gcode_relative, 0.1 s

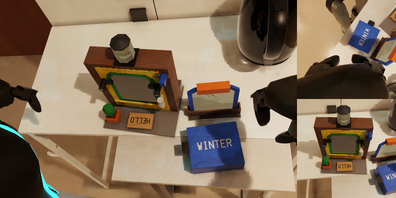R 252 -267 188, -25 25 -93, 74 67 -2, 27, tips -30 66 127, -27 100 122, -56 44 54. L 216 244 168, -10 -24 -97, 88 -48 3, 55, tips 9 52 133, 6 115 136, 43 41 59. Camera 22 -196 708, 44 27 -86, 21 -96 -20

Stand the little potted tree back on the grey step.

T1 G91 G1 X0.0 Y0.0 Z0.0 A0.0 B0.0 C0.0 S33.6
T2 G91 G1 X-0.5 Y3.0 Z0.3 A-0.6 B0.7 C0.6 S62.8
